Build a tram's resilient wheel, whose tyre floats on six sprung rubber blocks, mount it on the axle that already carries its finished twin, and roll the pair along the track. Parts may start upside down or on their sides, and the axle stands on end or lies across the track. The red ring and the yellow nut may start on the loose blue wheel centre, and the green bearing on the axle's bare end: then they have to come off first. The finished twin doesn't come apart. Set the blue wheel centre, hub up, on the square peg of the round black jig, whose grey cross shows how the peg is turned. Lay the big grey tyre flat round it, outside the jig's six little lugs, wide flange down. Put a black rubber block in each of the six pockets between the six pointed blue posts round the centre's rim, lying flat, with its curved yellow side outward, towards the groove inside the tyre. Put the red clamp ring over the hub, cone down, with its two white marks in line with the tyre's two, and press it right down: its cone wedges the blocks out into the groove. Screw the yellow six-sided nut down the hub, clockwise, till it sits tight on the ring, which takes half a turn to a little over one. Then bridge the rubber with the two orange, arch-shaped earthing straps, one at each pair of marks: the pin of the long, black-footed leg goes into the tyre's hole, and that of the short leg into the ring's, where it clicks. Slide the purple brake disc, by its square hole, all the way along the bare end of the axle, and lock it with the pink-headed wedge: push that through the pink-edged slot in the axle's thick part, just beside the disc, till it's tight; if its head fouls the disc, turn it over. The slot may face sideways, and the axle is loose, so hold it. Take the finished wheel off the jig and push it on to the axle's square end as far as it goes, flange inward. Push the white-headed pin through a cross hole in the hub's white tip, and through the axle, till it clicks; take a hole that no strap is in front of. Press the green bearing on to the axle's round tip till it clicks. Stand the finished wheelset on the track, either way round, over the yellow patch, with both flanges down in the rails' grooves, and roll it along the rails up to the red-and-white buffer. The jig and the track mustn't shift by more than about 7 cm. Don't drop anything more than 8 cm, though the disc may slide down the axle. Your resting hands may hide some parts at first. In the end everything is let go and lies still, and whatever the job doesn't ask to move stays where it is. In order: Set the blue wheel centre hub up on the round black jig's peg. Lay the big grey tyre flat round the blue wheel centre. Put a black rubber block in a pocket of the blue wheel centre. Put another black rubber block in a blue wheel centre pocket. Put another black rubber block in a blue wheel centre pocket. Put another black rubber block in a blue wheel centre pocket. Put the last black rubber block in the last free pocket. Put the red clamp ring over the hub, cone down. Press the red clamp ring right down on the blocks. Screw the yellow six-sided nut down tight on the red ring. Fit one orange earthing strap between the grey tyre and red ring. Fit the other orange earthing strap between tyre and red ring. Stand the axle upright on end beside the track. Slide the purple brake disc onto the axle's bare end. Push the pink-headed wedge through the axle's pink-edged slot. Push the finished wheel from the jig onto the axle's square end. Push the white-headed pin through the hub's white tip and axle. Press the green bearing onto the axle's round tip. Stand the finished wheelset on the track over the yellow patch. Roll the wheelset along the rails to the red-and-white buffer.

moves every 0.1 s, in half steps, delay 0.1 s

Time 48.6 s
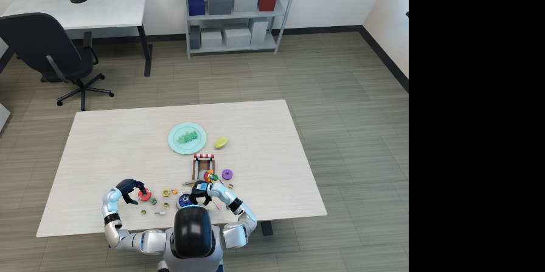C556 R493775339494576435401505514033e546757314 L419765341551580467555501584045e412742293

R526540505508484494500
R522542509508486494500
R523542511508488492500
R518534505506494496500
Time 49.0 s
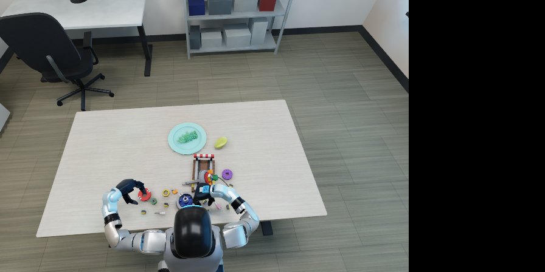C556 R496782339503579439400506503033e548756314 L419765341551580467555501584045e412742293

R514530503
R512526501
R512524499500502496500
R510522497
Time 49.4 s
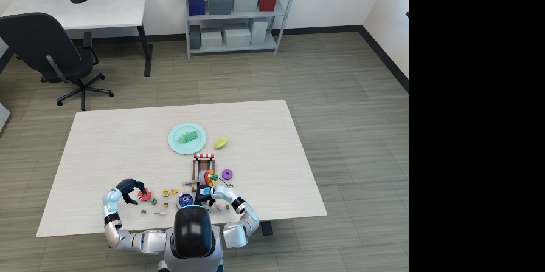C556 R498786339506581441400507500033e548756313 L419765341551580467555501584045e412742293

R508522498
R508522498500502498500
R510518499
R510512499
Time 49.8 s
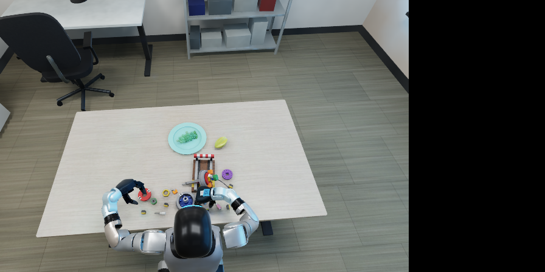C556 R498789338506581442400507499033e548756313 L419765341551580467555501584045e412742293

R508506500
R508506502
R508504502
R508504502
R508504502
R508504502
R508504502
R508504502
R508504502
R508504502
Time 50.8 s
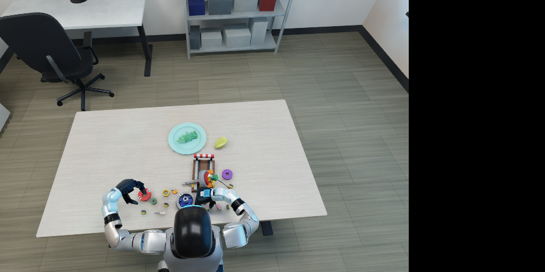C556 R498790338507581442400507498033e548757313 L419765341551580467555501584045e412742293

R506502502
R504500502
R504500502
R504500502
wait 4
